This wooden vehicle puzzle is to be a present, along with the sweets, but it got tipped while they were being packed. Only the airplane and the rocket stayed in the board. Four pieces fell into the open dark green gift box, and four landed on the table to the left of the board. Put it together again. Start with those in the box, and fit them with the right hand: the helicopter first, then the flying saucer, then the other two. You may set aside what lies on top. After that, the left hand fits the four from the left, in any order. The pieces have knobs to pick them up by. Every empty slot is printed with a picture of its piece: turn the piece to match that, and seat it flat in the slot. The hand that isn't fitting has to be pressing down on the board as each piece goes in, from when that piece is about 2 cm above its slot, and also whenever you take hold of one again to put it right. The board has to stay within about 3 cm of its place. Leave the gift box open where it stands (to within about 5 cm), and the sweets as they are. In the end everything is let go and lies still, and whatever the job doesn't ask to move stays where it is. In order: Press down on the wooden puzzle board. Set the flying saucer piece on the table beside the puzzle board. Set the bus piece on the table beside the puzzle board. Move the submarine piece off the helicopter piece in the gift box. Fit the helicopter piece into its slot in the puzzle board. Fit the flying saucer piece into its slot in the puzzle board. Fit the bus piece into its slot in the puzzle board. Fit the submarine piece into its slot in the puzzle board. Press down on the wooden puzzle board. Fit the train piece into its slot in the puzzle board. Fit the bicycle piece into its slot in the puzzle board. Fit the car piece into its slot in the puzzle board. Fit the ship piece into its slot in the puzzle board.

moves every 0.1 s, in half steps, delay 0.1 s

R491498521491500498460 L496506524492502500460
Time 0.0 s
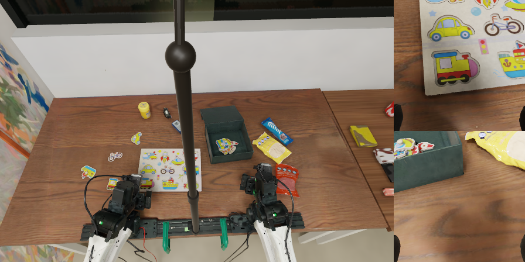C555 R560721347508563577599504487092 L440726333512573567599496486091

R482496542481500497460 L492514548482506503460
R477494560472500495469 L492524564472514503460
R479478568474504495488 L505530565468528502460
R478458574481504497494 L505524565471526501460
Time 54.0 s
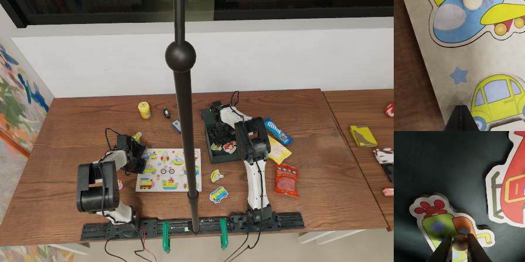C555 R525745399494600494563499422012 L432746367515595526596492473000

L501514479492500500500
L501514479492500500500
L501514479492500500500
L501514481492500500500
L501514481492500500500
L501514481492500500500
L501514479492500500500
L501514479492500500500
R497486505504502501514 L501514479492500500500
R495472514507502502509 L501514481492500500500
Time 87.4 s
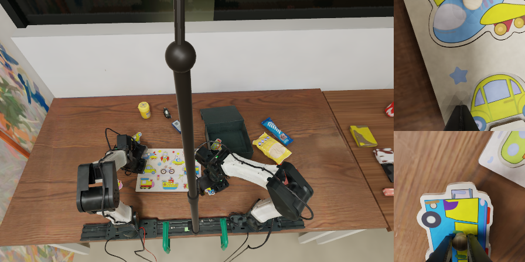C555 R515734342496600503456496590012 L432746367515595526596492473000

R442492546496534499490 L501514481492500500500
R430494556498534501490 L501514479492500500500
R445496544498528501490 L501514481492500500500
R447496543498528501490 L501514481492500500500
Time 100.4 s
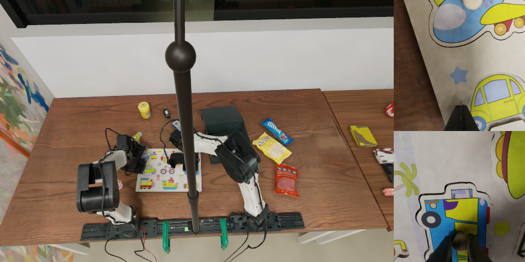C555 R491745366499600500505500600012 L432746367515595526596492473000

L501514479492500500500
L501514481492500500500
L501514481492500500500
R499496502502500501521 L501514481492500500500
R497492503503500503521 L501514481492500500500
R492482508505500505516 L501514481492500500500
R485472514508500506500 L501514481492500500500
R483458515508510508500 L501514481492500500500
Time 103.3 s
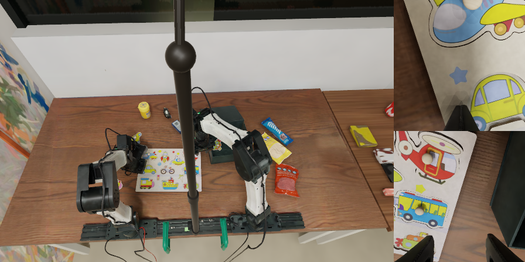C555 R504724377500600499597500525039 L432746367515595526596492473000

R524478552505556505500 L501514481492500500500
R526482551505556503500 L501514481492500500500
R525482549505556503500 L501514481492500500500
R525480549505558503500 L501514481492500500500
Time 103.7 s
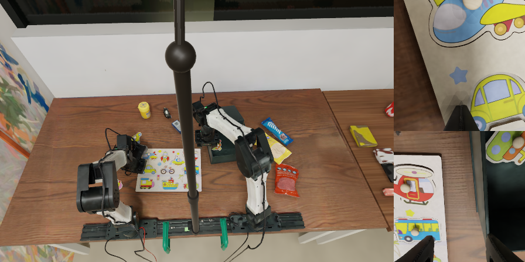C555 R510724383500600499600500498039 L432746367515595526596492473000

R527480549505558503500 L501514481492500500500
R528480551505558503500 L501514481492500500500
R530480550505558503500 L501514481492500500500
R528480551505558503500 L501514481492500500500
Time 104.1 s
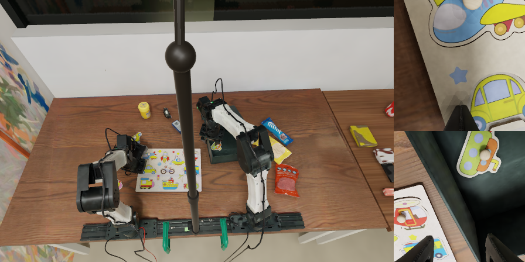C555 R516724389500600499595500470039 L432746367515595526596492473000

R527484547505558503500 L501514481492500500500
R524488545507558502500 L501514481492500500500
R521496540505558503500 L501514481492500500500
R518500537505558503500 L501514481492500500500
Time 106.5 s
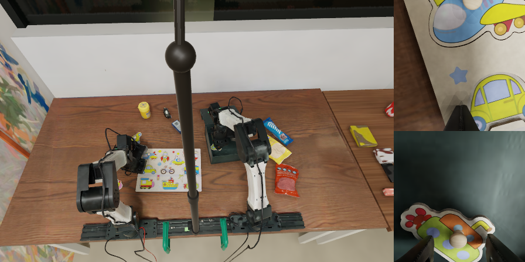C555 R525745398499600499520500402040 L432746367515595526596492473000

R503500505 L501514481492500500500
R503500505 L501514481492500500500
R503500505 L501514481492500500500
R503500505 L501514481492500500500
R502498506 L501514481492500500500
R502496506 L501514481492500500500
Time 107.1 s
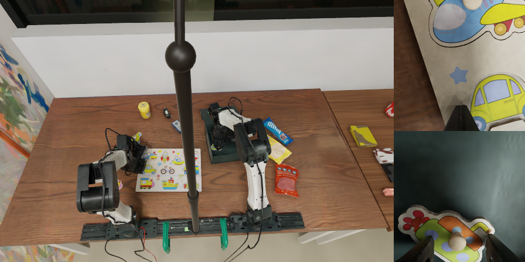C555 R525746398499600499518499402040 L432746367515595526596492473000

R502496506 L501514481492500500500
R502496506 L501514481492500500500
R502496506 L501514481492500500500
R499496504 L501514481492500500500
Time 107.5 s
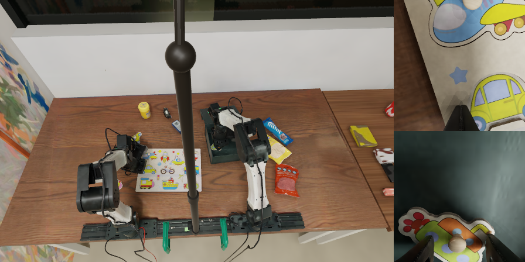C555 R525746398500600499518499402040 L432746367515595526596492473000

R499496504 L501514481492500500500
R499496504 L501514481492500500500
R499496504501500502460 L501514481492500500500
R499496504501500502460 L501514481492500500500
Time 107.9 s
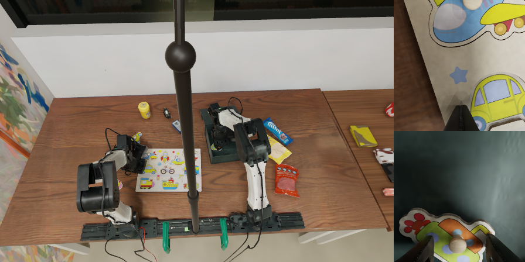C555 R525746398500600499518499402028 L432746367515595526596492473000

R499498502501500502484 L501514481492500500500
R498500501500500500489 L501514481492500500500
R498500499498500501489 L501514481492500500500
R498500499498500501489 L501514481492500500500
R496470507505490503490 L501514481492500500500
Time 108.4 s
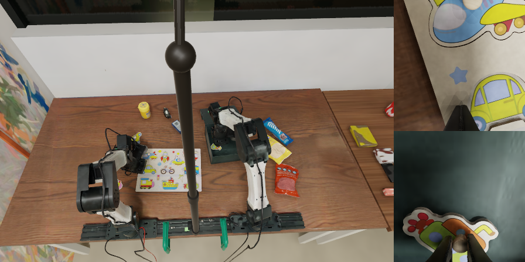C555 R525745399500600500518500402012 L432746367515595526596492473000

R492438517509480504490 L501514481492500500500
R492416517511464503490 L501514481492500500500
R493404514511454503490 L501514481492500500500
R496398507511446503490 L501514481492500500500
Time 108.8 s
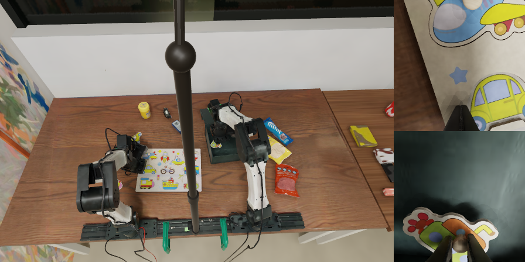C555 R525740400500600500526500404012 L432746367515595526596492473000

R496394507513442503490 L501514481492500500500
R495396505513440503490 L501514481492500500500
R495398503511440503490 L501514481492500500500
R490408494511440503490 L501514481492500500500
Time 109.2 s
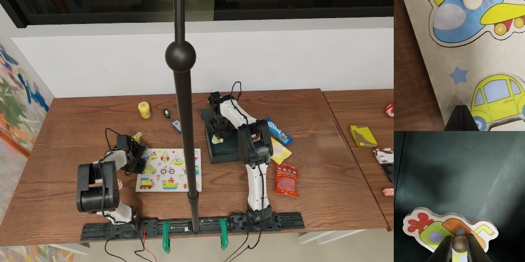C555 R525728400500600500550500413012 L432746367515595526596492473000

R485418490511438503490 L501514481492500500500
R479440468509438502490 L501514481492500500500
R474456455504438501490 L501514481492500500500
R463470439504436501490 L501514481492500500500
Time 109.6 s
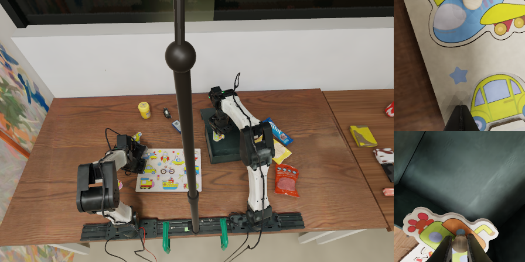C555 R524720399499600502571502430012 L432746367515595526596492473000

R460486428502436499490 L501514481492500500500
R459494424500438500490 L501514481492500500500
R456494429502440501490 L501514479492500500500
R458494428504440501490 L501514481492500500500
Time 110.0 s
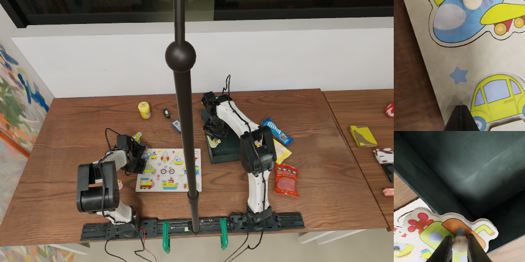C555 R518719389500600500589500453012 L432746367515595526596492473000

R458494426504440501490 L501514481492500500500
R458494426504440501490 L501514481492500500500
R460494428504440501490 L501514481492500500500
R463496429502442501490 L501514481492500500500
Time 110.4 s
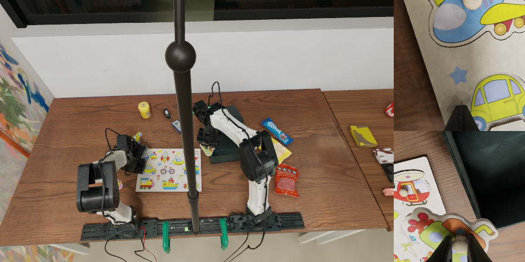C555 R511720379499600501598501480012 L432746367515595526596492473000

R463498429502442501490 L501514481492500500500
R463498429502442501490 L501514481492500500500
R463498429502442501490 L501514481492500500500
R465502431504442501490 L501514481492500500500
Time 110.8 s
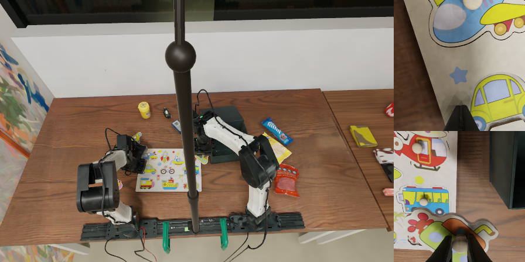C555 R504721370500600500600500508012 L432746367515595526596492473000

R466508435504442501490 L501514481492500500500
R471522437502442499490 L501514481492500500500
R476532442499442498490 L501514481492500500500
R481544445499442498490 L501514481492500500500
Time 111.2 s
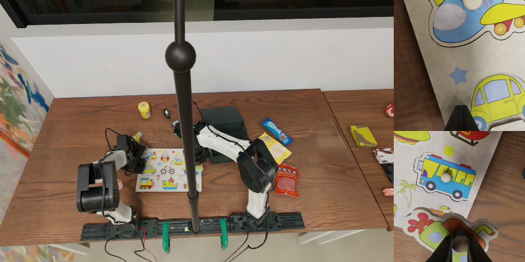C555 R497724361499600500594501535012 L432746367515595526596492473000

R485550450499442496490 L501514481492500500500
R493540458497456497490 L501514481492500500500
R496538462497460495490 L501514481492500500500
R495542466497462495490 L501514481492500500500
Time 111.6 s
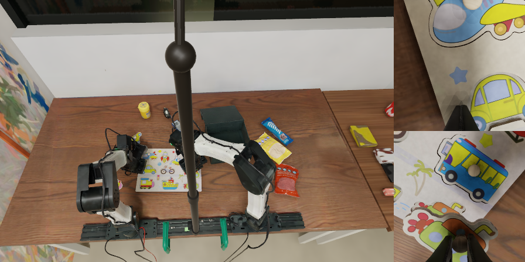C555 R494730356498600501583501556012 L432746367515595526596492473000

R494544462497462495490 L501514481492500500500
R500538467497468495490 L501514481492500500500
R505534472497478495490 L501514481492500500500
R508530475497486495490 L501514479492500500500
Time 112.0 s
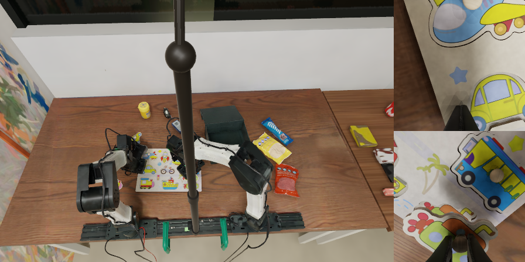C555 R491734353498600501574501568012 L432746367515595526596492473000

R510532475497490495490 L501514481492500500500
R510532475497492495490 L501514481492500500500
R510530475497492495490 L501514481492500500500
R510528477497494495490 L501514481492500500500
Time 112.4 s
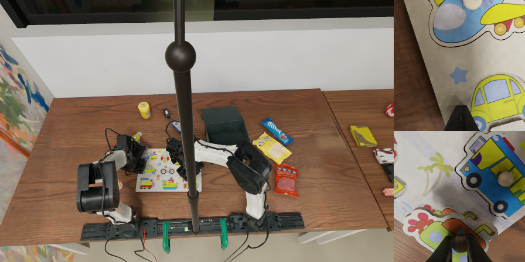C555 R491737353498600501572501570012 L432746367515595526596492473000

R510526477497494497490 L501514481492500500500
R511522478497494497490 L501514481492500500500
R511518478497494495490 L501514481492500500500
R509514479497494497490 L501514481492500500500
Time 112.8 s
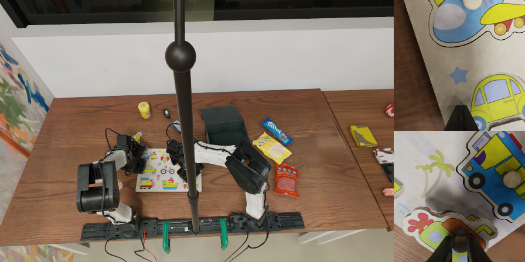C555 R491739352498600501572501570012 L432746367515595526596492473000

R507512481497494497490 L501514481492500500500
R509512481497496497490 L501514481492500500500
R509512481497496497490 L501514481492500500500
R507510486 L501514481492500500500
R502504491 L501514481492500500500
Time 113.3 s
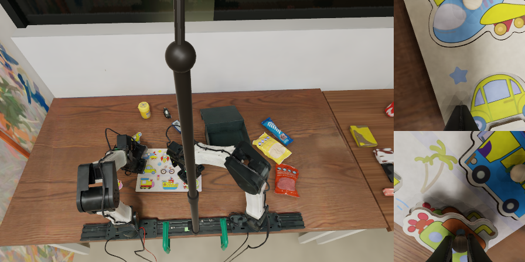C555 R492740350500600500571500571012 L432746367515595526596492473000

L501514481492500500500
L501514481492500500500
L501514481492500500500
L501514481492500500500
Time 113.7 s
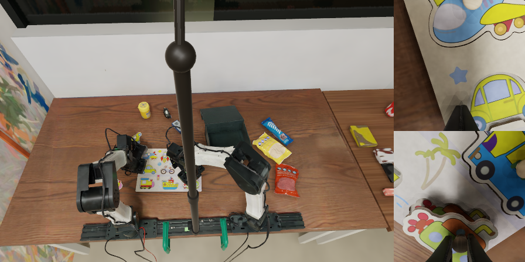C555 R492741349500600499570500571012 L432746367515595526596492473000

L501514481492500500500
R498506499 L501514481492500500500
R496512499 L501514481492500500500
R497516497 L501514481492500500500
R499518496 L501514481492500500500
R503518495 L501514481492500500500
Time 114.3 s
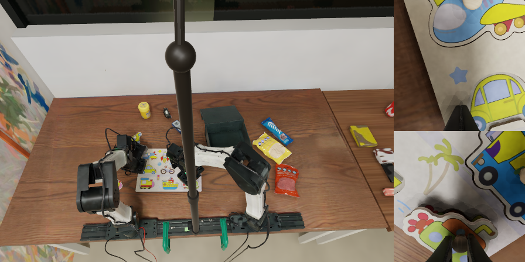C555 R491742350499600500570501571012 L432746367515595526596492473000

R505518497 L501514481492500500500
R505516497 L501514481492500500500
R505518495 L501514481492500500500
R507518494 L501514481492500500500
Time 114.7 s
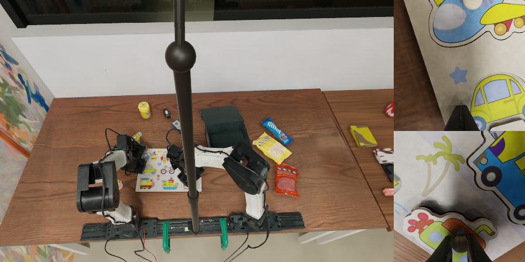C555 R492743349499600500570501572012 L432746367515595526596492473000

R507516494 L501514481492500500500
R505512497 L501514481492500500500
R503508497 L501514481492500500500
R501508498 L501514481492500500500
